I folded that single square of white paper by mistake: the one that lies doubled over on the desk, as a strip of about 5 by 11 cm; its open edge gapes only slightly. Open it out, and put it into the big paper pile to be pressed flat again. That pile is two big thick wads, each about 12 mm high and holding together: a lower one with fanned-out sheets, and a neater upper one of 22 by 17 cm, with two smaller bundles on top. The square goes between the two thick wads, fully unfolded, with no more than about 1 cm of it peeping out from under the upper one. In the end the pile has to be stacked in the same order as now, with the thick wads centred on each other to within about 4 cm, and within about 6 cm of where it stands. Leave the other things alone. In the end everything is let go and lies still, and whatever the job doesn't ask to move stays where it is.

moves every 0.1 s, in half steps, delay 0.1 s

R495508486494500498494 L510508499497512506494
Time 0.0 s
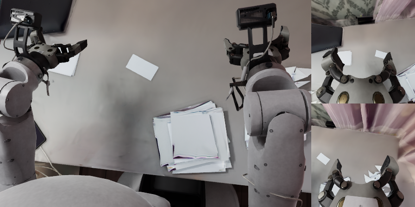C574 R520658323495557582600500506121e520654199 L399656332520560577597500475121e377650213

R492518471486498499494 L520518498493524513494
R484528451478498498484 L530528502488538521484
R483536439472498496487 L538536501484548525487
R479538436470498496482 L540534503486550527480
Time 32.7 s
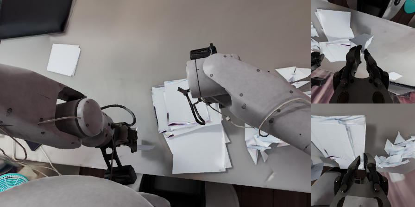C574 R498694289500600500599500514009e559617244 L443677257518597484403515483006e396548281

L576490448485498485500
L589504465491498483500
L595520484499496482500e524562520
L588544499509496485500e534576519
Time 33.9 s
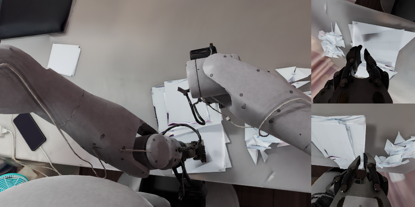C574 R498694289500600500599500514009e559617244 L489703254546589504412546486005e415588282

L541524513509500491500e487562493
L529512512502496496500
L521504508
L513500507e490518499
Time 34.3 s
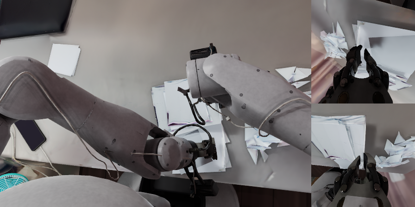C574 R498694289500600500599500514009e559617244 L495707256549587507414549488005e415596281

L506500502e488516501
hold
L502498504
L500498506
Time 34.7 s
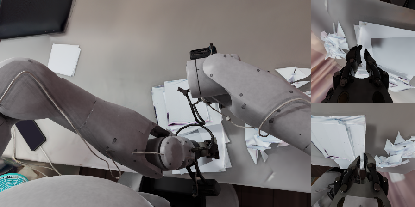C574 R498694289500600500599500514009e559617244 L496707256549587506414549488005e414598280

L500498504
hold
hold
hold
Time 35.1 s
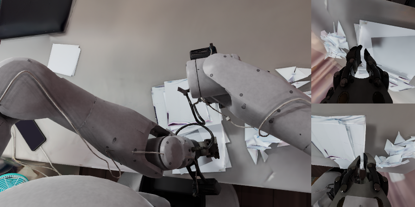C574 R498694289500600500599500514009e559617244 L496707256549587507414549488005e414598281

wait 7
L498488502500498504514
L494476500499494508510
L488480501494488521509
L482490499491484531500e496516496
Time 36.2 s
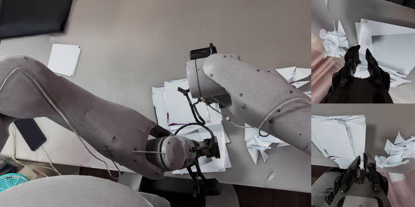C574 R498694289500600500599500514009e559617244 L493704256540591507410541483016e415597281

L486492501491482531507e497530492
L486496495489480531505
L484498497491480531506
L486498497491482531500e521524482
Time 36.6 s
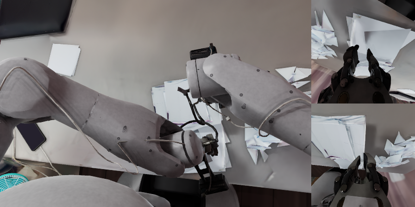C574 R498694289500600500599500514009e559617244 L489703257516599505407516468023e416600279

L488510499492486527505e516534479
L496520494492488519500
L497524492495494508500
L500526496
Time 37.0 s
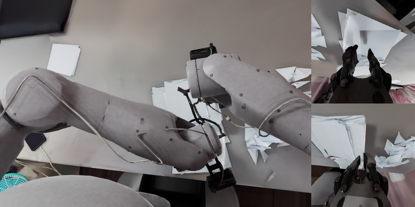C574 R498694289500600500599500514009e559617244 L487705257501600501408502461027e420604276

L498522496
L500516496e495524490
L500508496e493520493
L500504494
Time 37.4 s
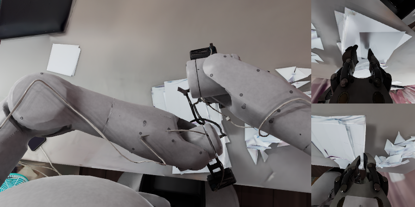C574 R498694289500600500599500514009e559617244 L487709257501600501408502461027e420607274

hold
hold
L500504498
L500508498
L500508498500500500473
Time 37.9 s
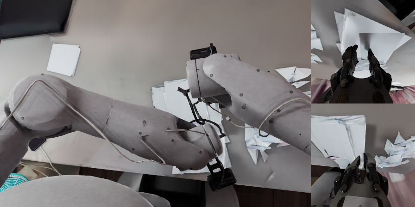C574 R498694289500600500599500514009e559617244 L487709257501600501408502460027e419608274

L500504496500500500473
L500502496500500500486
L500502498498500500494
L500502498498500500494
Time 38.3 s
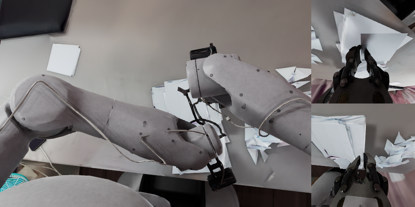C574 R498694289500600500599500514009e559617244 L487710257501600501408502460008e419608274

L500500498500500500494
hold
hold
hold
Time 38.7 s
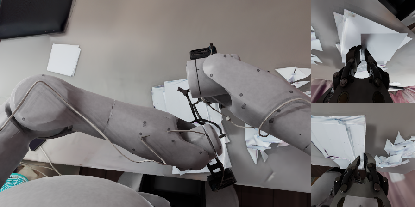C574 R498694289500600500599500514009e559617244 L487710256501600501408502460008e420608274

hold
L508496497500502500494
L516490495500506500494
L529492492502518496494
L542494493502528494494
L540498493502528496494
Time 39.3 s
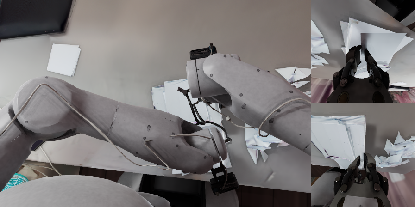C574 R498694289500600500599500514009e559617244 L492708254503600500404503472008e423608272

L536498495504524496494
L524498496502516496494
L516498499502512498494
L506500503502506500494
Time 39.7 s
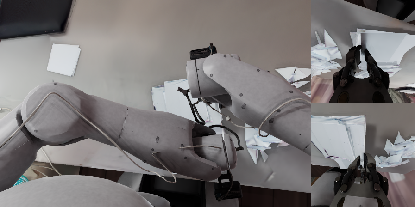C574 R498694289500600500599500514009e559617244 L497708253506600501401506486008e427607270

hold
L500500504
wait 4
L500500502500500500514
L500500500500500500506
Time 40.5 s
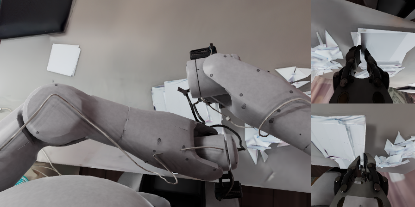C574 R498694289500600500599500514009e559617244 L498708253506600501401506486009e428607270

hold
hold
hold
hold
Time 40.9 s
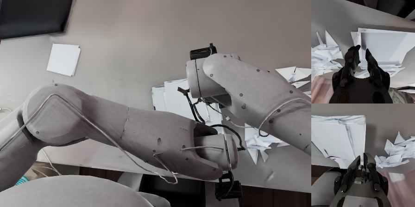C574 R498694289500600500599500514009e559617244 L498708253506600501401506486014e428607270

hold
L498492500500500498511
L498482500500500498511
L486450503498500494507
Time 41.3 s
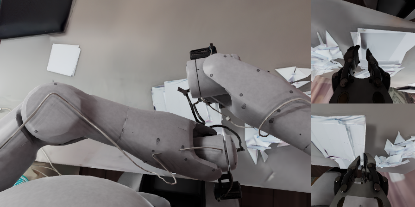C574 R498694289500600500599500514009e559617244 L497707253507600501401507487022e424605272

L476424506497500488500
L445424513491498483500
L419434511484498481500
L413446515485498483500
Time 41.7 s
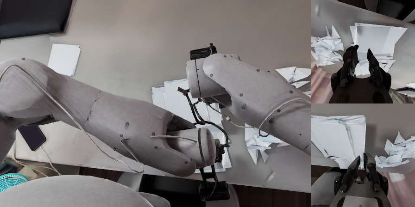C574 R498694289500600500599500514009e559617244 L486693254517598494402516485023e411597281

L425450510487498485500e396446535
L445464509491498489500e429448520
L459476509496500494500
L478490504
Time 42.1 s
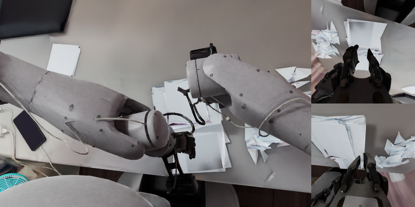C574 R498694289500600500599500514009e559617244 L474685256525596487404523483023e394590287

L494496502
hold
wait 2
L471494508
L439488519504500500500
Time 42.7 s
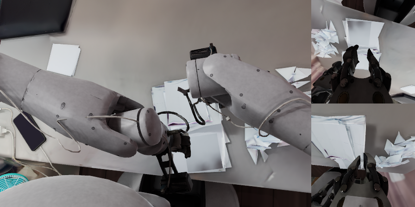C574 R498694289500600500599500514009e560617243 L472684256526596487404523483023e388587288

R503500482 L412484531506500502500
R505500463e519482488 L402480532506500502500
R509502441e528480478 L396480535508500501500
R513498433 L396480533508500501500e410446477
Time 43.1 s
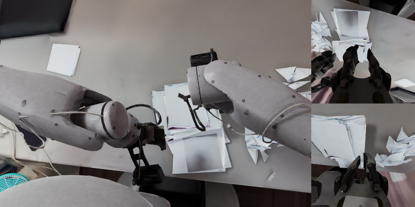C574 R498693283500600501599500514009e562616240 L453681263525596492404524485023e372580286

R512500427 L399480538508496501508e411444469
R512502423 L404478548510492501508
R512502423 L418478553512490499518
R512502425 L432480554512488497515
